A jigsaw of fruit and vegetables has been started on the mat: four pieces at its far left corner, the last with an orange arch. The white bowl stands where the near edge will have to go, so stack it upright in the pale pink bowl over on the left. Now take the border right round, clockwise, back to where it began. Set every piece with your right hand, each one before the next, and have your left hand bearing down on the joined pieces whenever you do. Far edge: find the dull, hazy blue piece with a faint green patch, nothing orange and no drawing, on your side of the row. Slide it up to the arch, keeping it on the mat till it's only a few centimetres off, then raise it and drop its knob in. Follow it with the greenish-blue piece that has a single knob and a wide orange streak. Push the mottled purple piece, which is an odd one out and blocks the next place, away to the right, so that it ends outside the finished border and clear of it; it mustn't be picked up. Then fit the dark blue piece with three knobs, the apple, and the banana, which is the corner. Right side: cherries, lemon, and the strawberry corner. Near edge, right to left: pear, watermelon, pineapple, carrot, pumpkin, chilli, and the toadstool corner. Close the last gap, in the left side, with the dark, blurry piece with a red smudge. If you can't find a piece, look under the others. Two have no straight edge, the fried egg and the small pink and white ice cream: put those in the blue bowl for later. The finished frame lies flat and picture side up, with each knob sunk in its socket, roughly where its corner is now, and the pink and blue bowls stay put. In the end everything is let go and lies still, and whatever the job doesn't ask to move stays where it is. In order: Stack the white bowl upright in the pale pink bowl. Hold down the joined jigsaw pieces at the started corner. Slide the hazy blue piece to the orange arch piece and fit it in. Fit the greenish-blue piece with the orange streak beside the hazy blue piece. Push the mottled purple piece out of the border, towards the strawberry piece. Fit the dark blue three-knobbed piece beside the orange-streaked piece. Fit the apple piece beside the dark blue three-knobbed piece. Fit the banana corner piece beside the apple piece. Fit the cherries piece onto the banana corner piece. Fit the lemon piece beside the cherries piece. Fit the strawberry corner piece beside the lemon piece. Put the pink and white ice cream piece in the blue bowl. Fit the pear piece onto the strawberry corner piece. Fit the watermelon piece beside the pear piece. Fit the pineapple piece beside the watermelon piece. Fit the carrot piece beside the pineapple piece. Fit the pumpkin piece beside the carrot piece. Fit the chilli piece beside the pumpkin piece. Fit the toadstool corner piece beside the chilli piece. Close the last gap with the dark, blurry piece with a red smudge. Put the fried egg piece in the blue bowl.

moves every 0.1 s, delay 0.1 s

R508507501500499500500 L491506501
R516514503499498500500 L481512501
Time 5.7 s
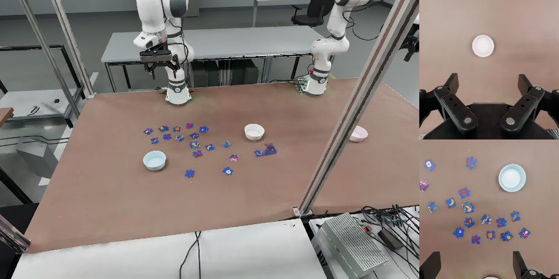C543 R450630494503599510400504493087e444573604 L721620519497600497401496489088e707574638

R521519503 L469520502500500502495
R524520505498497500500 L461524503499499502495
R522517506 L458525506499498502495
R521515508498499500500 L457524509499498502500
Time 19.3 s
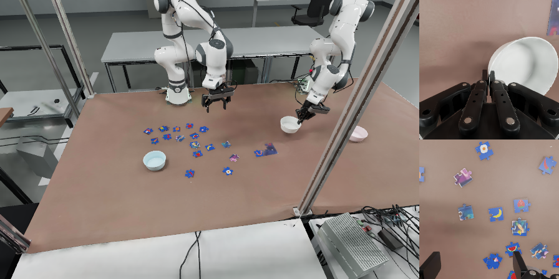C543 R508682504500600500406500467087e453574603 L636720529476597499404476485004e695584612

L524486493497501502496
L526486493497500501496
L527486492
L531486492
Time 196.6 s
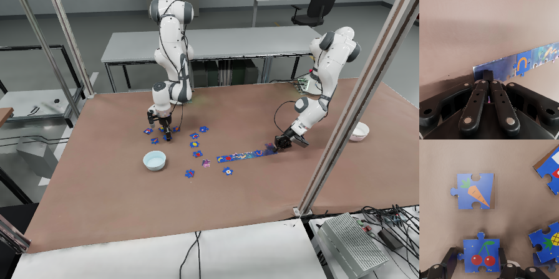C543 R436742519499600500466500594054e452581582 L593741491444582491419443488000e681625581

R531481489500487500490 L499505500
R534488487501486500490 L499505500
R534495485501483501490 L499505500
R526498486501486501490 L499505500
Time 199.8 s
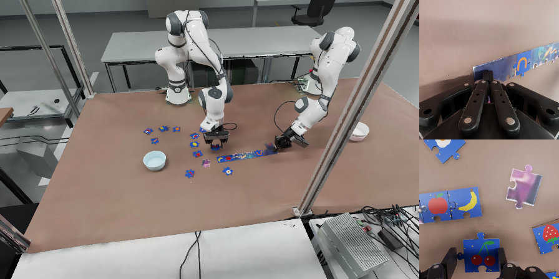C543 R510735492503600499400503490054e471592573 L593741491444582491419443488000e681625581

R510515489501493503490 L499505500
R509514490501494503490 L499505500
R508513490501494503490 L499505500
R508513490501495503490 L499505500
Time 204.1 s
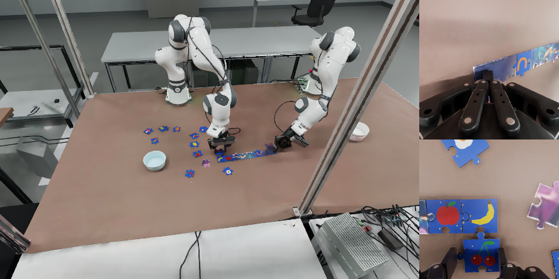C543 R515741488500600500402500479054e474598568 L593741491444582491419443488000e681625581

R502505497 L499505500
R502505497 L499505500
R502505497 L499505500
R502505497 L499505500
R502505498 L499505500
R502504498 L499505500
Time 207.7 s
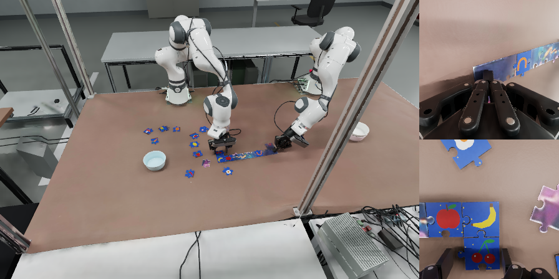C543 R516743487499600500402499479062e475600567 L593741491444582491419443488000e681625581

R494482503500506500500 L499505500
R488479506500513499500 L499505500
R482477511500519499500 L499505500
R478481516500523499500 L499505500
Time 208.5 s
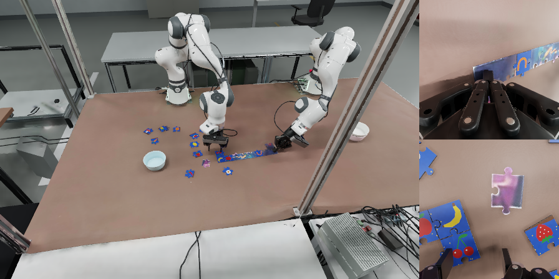C543 R507738488497600501401497512062e473595571 L593741491444582491419443488000e681625581

R478493523499527496500 L499505500
R478493522498527496500 L499505500
R478493522498527496500 L499505500
R478492522498527497500 L499505500
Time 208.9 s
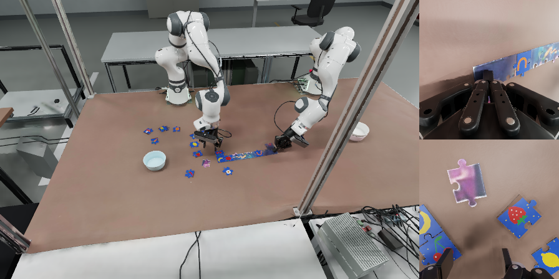C543 R500739492497600501408497538062e472593573 L593741491444582491419443488000e681625581

R479492523498527497500 L499505500
R479492523498527497500 L499505500
R479492523498526496500 L499505500
R479493522498526496500 L499505500
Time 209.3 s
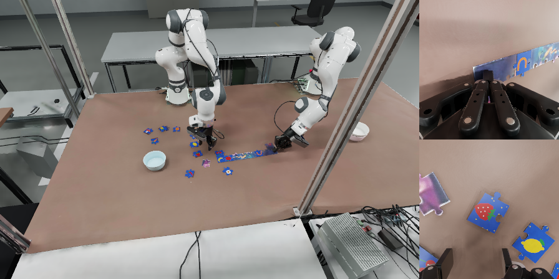C543 R493738495496600501421496562062e471590576 L593741491444582491419443488000e681625581

R478493522498527496500 L499505500
R478493522498527497500 L499505500
R478492522498527497500 L499505500
R480494522498526497500 L499505500
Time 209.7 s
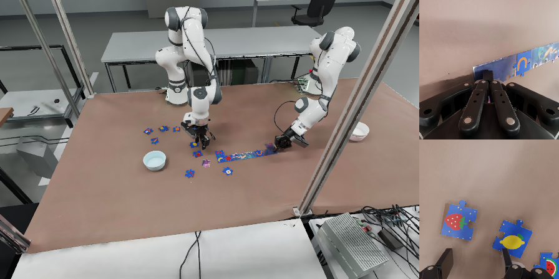C543 R487738498497600502438497578062e470589577 L593741491444582491419443488000e681625581

R483495521498523497500 L499505500
R487495519498518496500 L499505500
R490497517497515496500 L499505500
R492498515497512497500 L499505500
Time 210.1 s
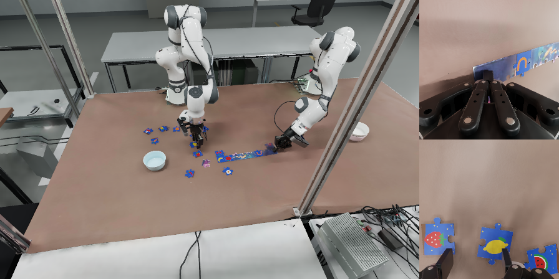C543 R481739501497600502459497591062e469587579 L593741491444582491419443488000e681625581

R493499514498511497500 L499505500
R494499514498510497500 L499505500
R494500513498509497500 L499505500
R493500512498509497500 L499505500
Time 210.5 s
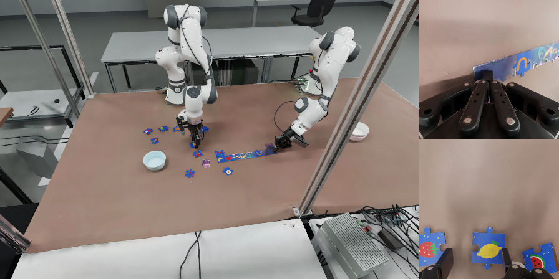C543 R479740502497600502468497595062e469587579 L593741491444582491419443488000e681625581

R494500511498507497500 L499505500
R496498510498505497500 L499505500
R497498509497503498500 L499505500
R498497508497503498500 L499505500
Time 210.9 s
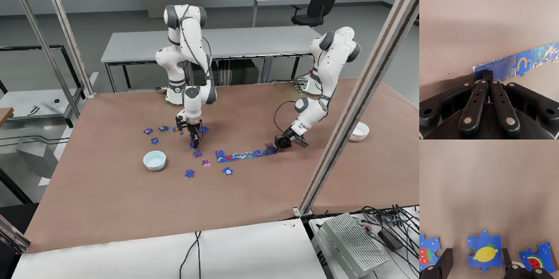C543 R478741503498600502473497596062e469587579 L593741491444582491419443488000e681625581

R498497508498502498500 L499505500
R499497508498502498500 L499505500
R499496508498502498500 L499505500
R500495507 L499505500
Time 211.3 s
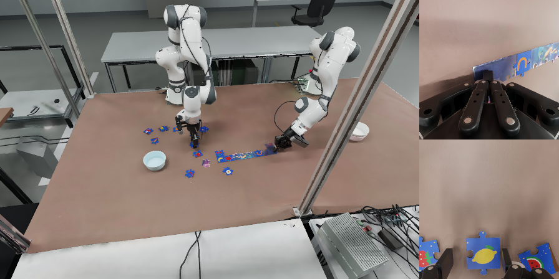C543 R477741504498600501475499597062e468587579 L593741491444582491419443488000e681625581

R501495505 L499505500
R501496502 L499505500
R501498500 L499505500
L499505500
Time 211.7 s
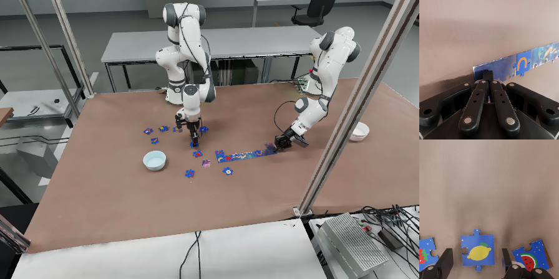C543 R477740506499600500477500597062e467585581 L593741491444582491419443488000e681625581

R499502498 L499505500
R499502498 L499505500
R499502498 L499505500
R499502498 L499505500
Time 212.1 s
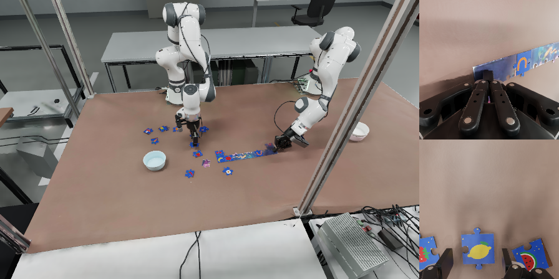C543 R477739506500600499476500597062e467585581 L593741491444582491419443488000e681625581

R499502498 L499505500
R499502498 L499505500
R499502498 L499505500
R499502498 L499505500
R499502498 L499505500
R500502499 L499505500
R500502499 L499505500
R500502498 L499505500
R500502498 L499505500
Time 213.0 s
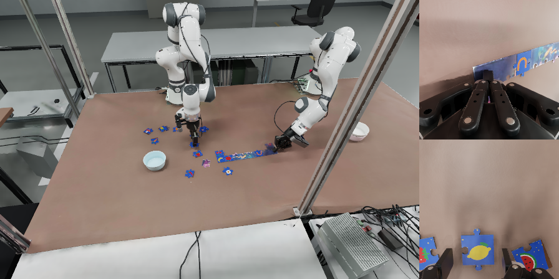C543 R477740506500600500476500597062e467585581 L593741491444582491419443488000e681625581

R501501498 L499505500
R501500498 L499505500
R501500498 L499505500
L499505500
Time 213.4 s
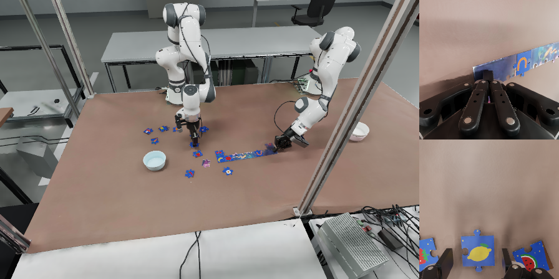C543 R477740506499600500476500597062e467585581 L593741491444582491419443488000e681625581

L499505500
L499505500
L499505500
L499505500
R500502501 L499505500
R501503501 L499505500
R501505500 L499505500
R501507500 L499505500
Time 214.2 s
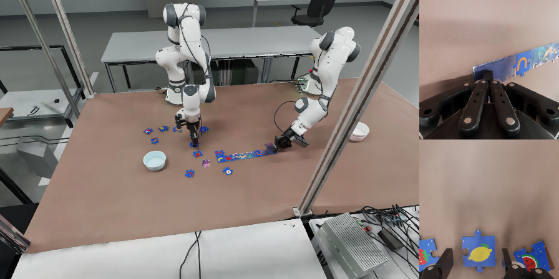C543 R477740505499600500476500597062e468586581 L593741491444582491419443488000e681625581

R502507499 L499505500
R502508499 L499505500
R502507498 L499505500
R501506498 L499505500
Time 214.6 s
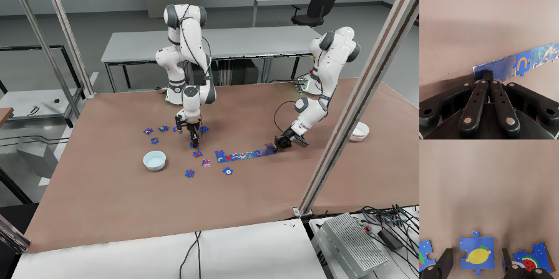C543 R477742506499600501476499597062e469587580 L593741491444582491419443488000e681625581

R500504498 L499505500
R500503498 L499505500
R500501498 L499505500
R501500498 L499505500
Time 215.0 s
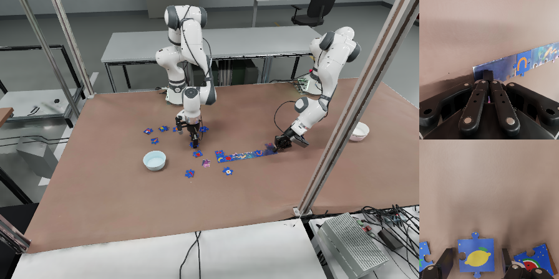C543 R477743506499600501476499597062e469587579 L593741491444582491419443488000e681625581

R501500498 L499505500
R501500498 L499505500
L499505500
L499505500
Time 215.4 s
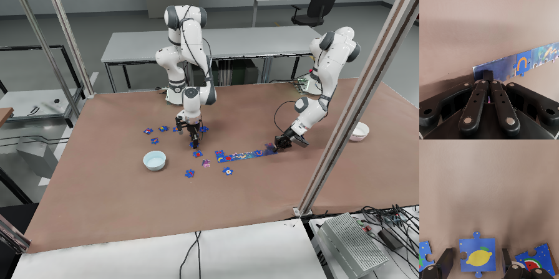C543 R477743505499600500476500597062e469588579 L593741491444582491419443488000e681625581

L499505500
L499505500
L499505500
L499505500
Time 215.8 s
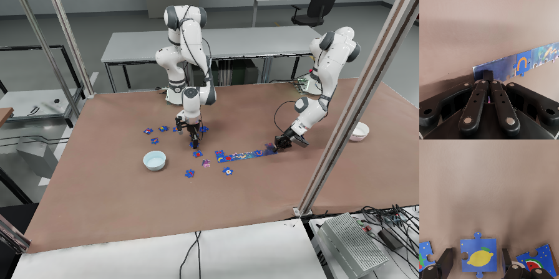C543 R477743505500600500476500597062e469588578 L593741491444582491419443488000e681625581

R500500501500499500495 L499505500
R500500501500499500495 L499505500
R500500501500500500490 L499505500
R499500501500500500495 L499505500
R499500501500500500490 L499505500
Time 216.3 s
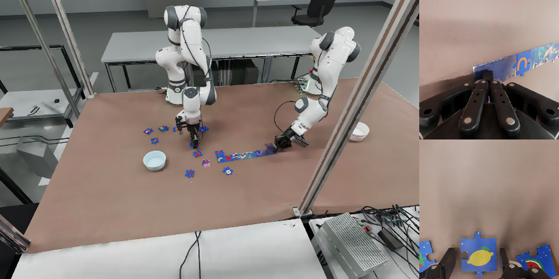C543 R477743505500600500475500597057e469588578 L593741491444582491419443488000e681625581

L499505500
R499500501500500500490 L499505500
L499505500
R500500501500500500460 L499505500
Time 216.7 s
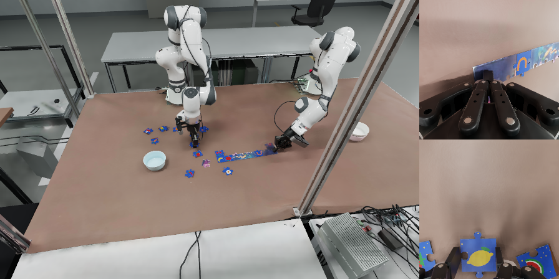C543 R477743505500600500475500597046e469588578 L593741491444582491419443488000e681625581

R500500501501500500460 L499505500
R500500501501500500460 L499505500
R500500501501500500460 L499505500
L499505500
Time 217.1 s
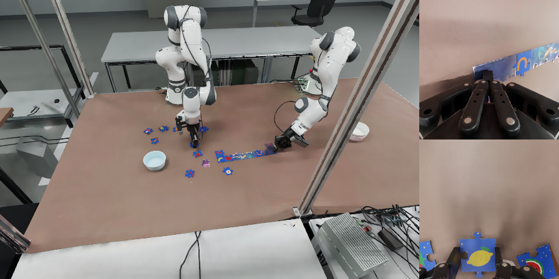C543 R477743505500600500475500597044e469587579 L593741491444582491419443488000e681625581

L499505500
L499505500
L499505500
L499505500
L499505500
R504488500501498500490 L499505500
R508476499500495500490 L499505500
R507476499500481500490 L499505500
R505478499499469500490 L499505500
R503484500499454500490 L499505500
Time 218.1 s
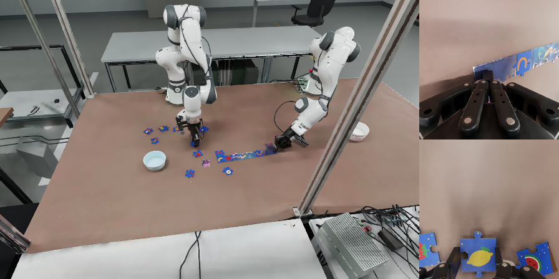C543 R479741505500600501465499594044e468587579 L593741491444582491419443488000e681625581

R500489500499444500490 L499505500
R499492501500444500490 L499505500
R499492501499448500490 L499505500
R513489497499458500490 L499505500
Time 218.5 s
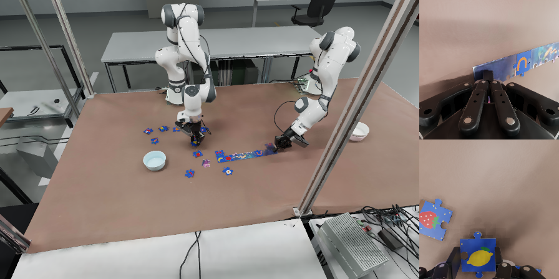C543 R479740505500600501422499562044e465586580 L593741491444582491419443488000e681625581

R528487494499465500490 L499505500
R541487492499470500490 L499505500
R546489490499472500490 L499505500
R546492488499473500490 L499505500
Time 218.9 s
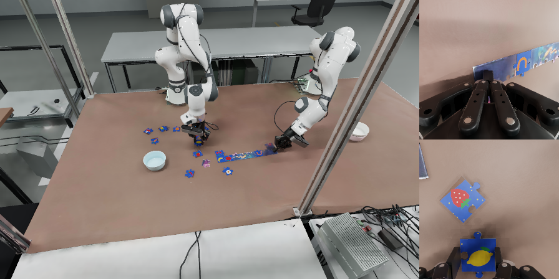C543 R486738504500600501405500530044e465586579 L593741491444582491419443488000e681625581

R544496487499473501490 L499505500
R541500486499475501490 L499505500
R537502486499478501490 L499505500
R531504488499482502490 L499505500
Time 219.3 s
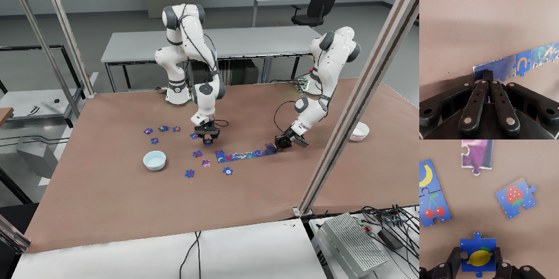C543 R499736502502600501400502504044e467587579 L593741491444582491419443488000e681625581

R525505489499485502490 L499505500
R521506490499487502490 L499505500
R518506491499489502490 L499505500
R516506492499490502490 L499505500
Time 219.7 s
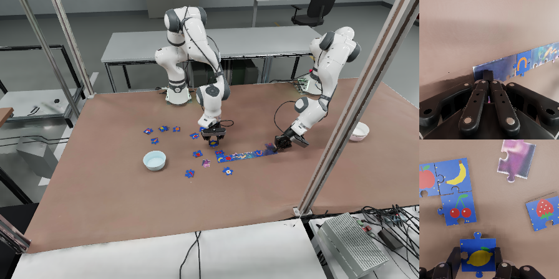C543 R506737501502600501401502489044e469589576 L593741491444582491419443488000e681625581

R512504494499493502490 L499505500
R511505494498494502490 L499505500
R510506495498495502490 L499505500
R510507495498495501490 L499505500
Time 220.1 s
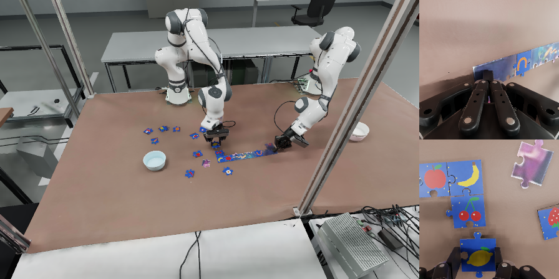C543 R509738500501600501401502483044e470591575 L593741491444582491419443488000e681625581

R511508494498495501490 L499505500
R510506493498495501490 L499505500
R509505493498496501490 L499505500
R507503493498497501490 L499505500
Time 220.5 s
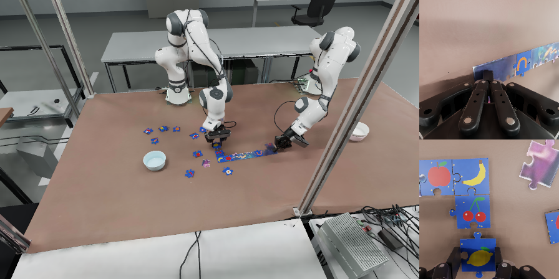C543 R510740500501600502402502480044e471592574 L593741491444582491419443488000e681625581

R506502494498498501490 L499505500
R505501494 L499505500
R505500495 L499505500
R505501496 L499505500
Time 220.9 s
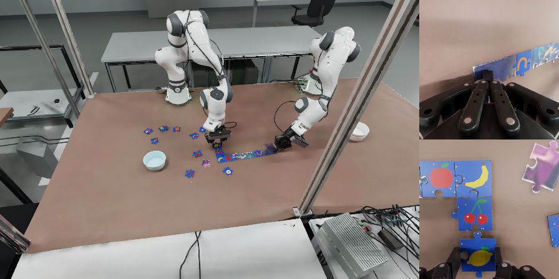C543 R511740499501600502402501479044e472592573 L593741491444582491419443488000e681625581

R504501497 L499505500
R502501498 L499505500
L499505500
L499505500
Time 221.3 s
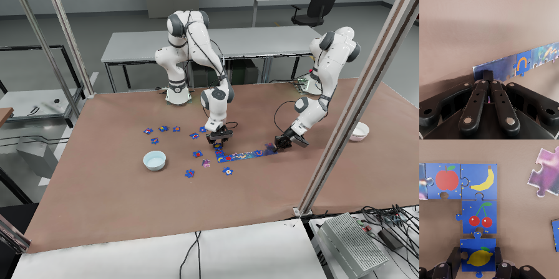C543 R512740499501600501403501477044e472593573 L593741491444582491419443488000e681625581

L499505500
L499505500
L499505500
L499505500
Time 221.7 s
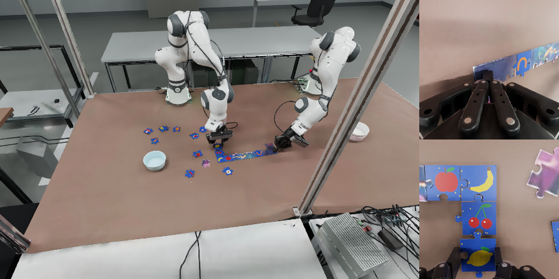C543 R512741498501600500403501478044e472593573 L593741491444582491419443488000e681625581

L499505500
L499505500
L499505500
R500502501 L499505500
R500504501 L499505500
R499506501 L499505500
R499507501 L499505500
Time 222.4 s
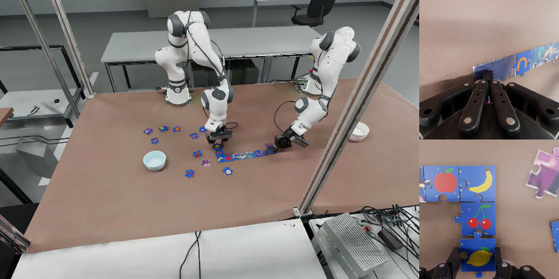C543 R512741498500600500402500478044e473593573 L593741491444582491419443488000e681625581

R499505501 L499505500
R500503501 L499505500
L499505500
L499505500
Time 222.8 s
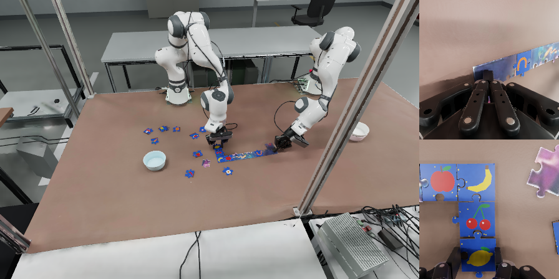C543 R512742498500600500402500478044e473594572 L593741491444582491419443488000e681625581

L499505500
L499505500
L499505500
L499505500
L499505500
L499505500
L499505500
L499505500
L499505500
L499505500
L499505500
L499505500
L499505500
L499505500
R500500500 L499505500
L499505500
L499505500
L499505500
L499505500
L499505500
L499505500
L499505500
L499505500
L499505500
R500500500500500500514 L499505500
R500500500500500500508 L499505500
R500500500500500500509 L499505500
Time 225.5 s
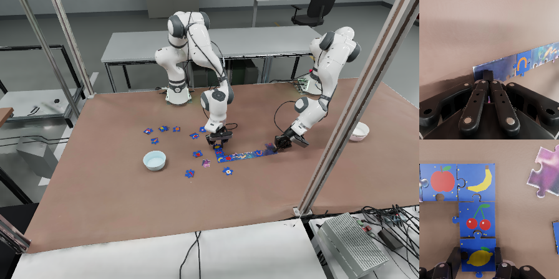C543 R512742498500600500402500478047e473594572 L593741491444582491419443488000e681625581

L499505500
L499505500
L499505500
L499505500
L499505500
L499505500
L499505500
R496489498500503500500 L499505500
R492477496500506500500 L499505500
R492477497500519500500 L499505500
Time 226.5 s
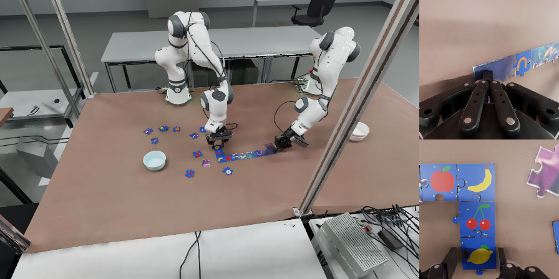C543 R512742498500600500402500478053e473594572 L593741491444582491419443488000e681625581

R493480498500532500500 L499505500
R494485503502547500500 L499505500
R497490507502556500500 L499505500
R498493509502561500500 L499505500
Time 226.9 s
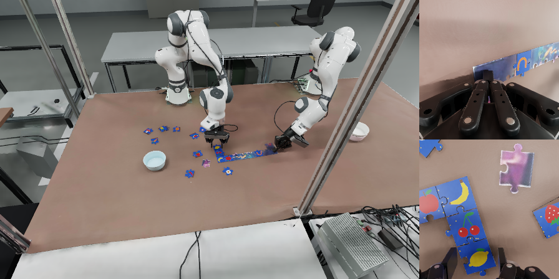C543 R510738495501600498401501514053e473592574 L593741491444582491419443488000e681625581

R499493509502564500500 L499505500
R498494509502565500500 L499505500
R497495509503565500500 L499505500
R496496508502566500500 L499505500
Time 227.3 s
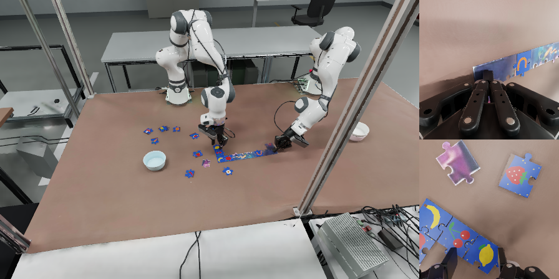C543 R511738495500600498431502573053e477592577 L593741491444582491419443488000e681625581

R496497507502566500500 L499505500
R496498506502566500500 L499505500
R497499506502565499500 L499505500
R497500505502559500500 L499505500
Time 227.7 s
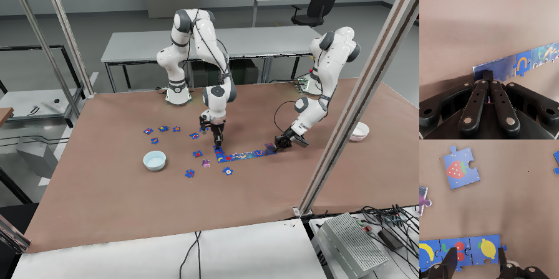C543 R511737496500600498494502600053e480592580 L593741491444582491419443488000e681625581

R497500505502553500500e519504513 L499505500
R486500500502543500505 L499505500
R475499494502535500505 L499505500
R466499490502530500507 L499505500
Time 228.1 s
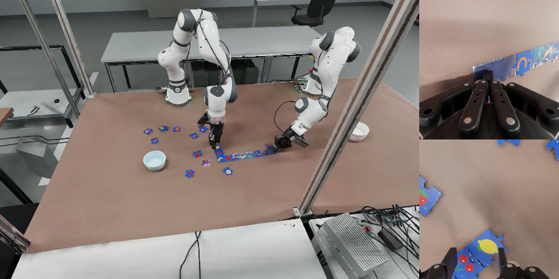C543 R509737496500600499546501589055e484593583 L593741491444582491419443488000e681625581

R461499488502528500500 L499505500
R461499488502527500506 L499505500
R462499489502526500500 L499505500
R464500489502525499506 L499505500
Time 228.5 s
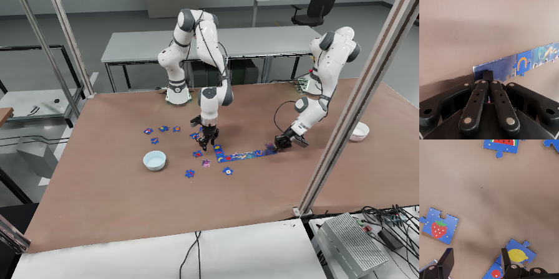C543 R498737491499600498570502572062e484594582 L593741491444582491419443488000e681625581

R468500490502523499500 L499505500
R475500493502518499500 L499505500
R480500494502516499500 L499505500
R485501495502513499500 L499505500
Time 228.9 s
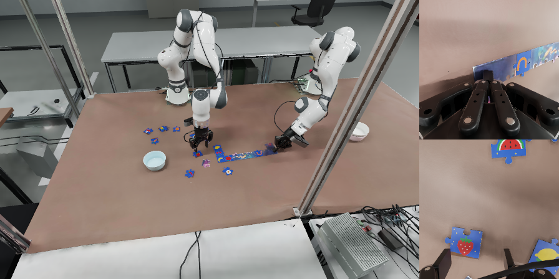C543 R489737488499600498582502557067e483594580 L593741491444582491419443488000e681625581

R487501495502512499500 L499505500
R490501495502509499500 L499505500
R493503495502507499500 L499505500
R496505496502505499500e509509496 L499505500
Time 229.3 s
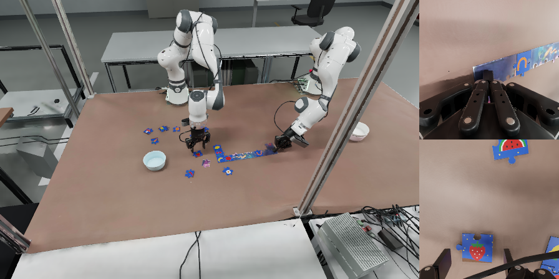C543 R484738487499600499589502546067e483595579 L593741491444582491419443488000e681625581

R497507496502505499500e510511496 L499505500
R497508495502504499500 L499505500
R498507495 L499505500
R499504495 L499505500
